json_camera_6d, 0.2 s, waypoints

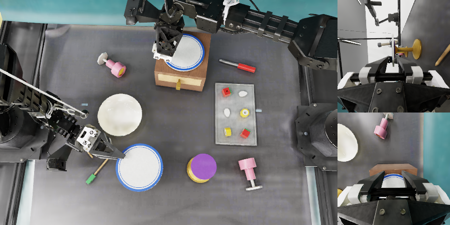R -21 -192 757, -26 24 93, 16 -94 29, 49. L -126 117 689, 88 46 -14, 0 29 96, 25. Camera 787, -1 -29 -96
{"right": {"position": [-0.021, -0.192, 0.757], "rotation": [-0.952, -0.224, -0.208, 0.158, -0.943, 0.291], "gripper": 0.049}, "left": {"position": [-0.126, 0.117, 0.689], "rotation": [-0.477, 0.842, -0.254, 0.002, 0.290, 0.957], "gripper": 0.025}}

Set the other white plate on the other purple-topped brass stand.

{"right": {"position": [-0.020, -0.193, 0.757], "rotation": [-0.953, -0.220, -0.207, 0.155, -0.944, 0.291], "gripper": 0.048}, "left": {"position": [-0.126, 0.117, 0.689], "rotation": [-0.477, 0.842, -0.253, 0.001, 0.288, 0.958], "gripper": 0.026}}
